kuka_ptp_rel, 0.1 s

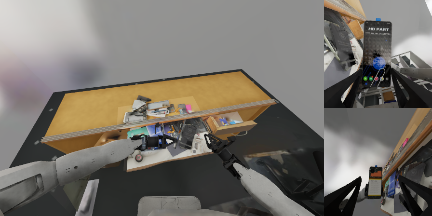R joints 21 -47 20 106 -103 2 39, 440 -199 137, 75 61 27, 41 -11 -91, 89. L joints 37 52 -80 -102 105 17 36, 415 -8 129, 5 -100 0, -37 -2 93, 71. Torso joints -343. Base. Camera 160 59 727, 63 0 -77, 0 -100 0

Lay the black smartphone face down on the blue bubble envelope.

R: PTP_REL {A1 0.10, A2 1.90, A3 0.84, A4 0.87, A5 0.00, A6 0.16, A7 -1.27}
R: GRIP(90.0)
L: PTP_REL {A1 -0.42, A2 -0.06, A3 0.28, A4 0.06, A5 0.99, A6 -0.53, A7 0.06}
L: GRIP(30.4)
